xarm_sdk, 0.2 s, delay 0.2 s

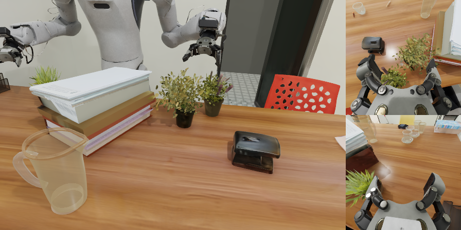R 349 -349 186, 91 29 -30, 30 -95 -3, 121. L 270 448 250, 86 -11 -49, -14 -99 -2, 121. Camera 1110 466 498, -86 -12 -50, -16 99 4
right.set_servo_cartesian([348.8, -348.7, 186.5, -174.8, -72.4, 12.2])
right.set_gripper_position(850)
left.set_servo_cartesian([269.5, 447.6, 250.5, -177.2, -60.3, -10.8])
left.set_gripper_position(850)

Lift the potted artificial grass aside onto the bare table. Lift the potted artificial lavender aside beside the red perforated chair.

right.set_servo_cartesian([277.4, -332.9, 130.3, -176.1, -72.1, 16.1])
left.set_servo_cartesian([169.9, 497.9, 214.6, -175.8, -64.9, -6.1])
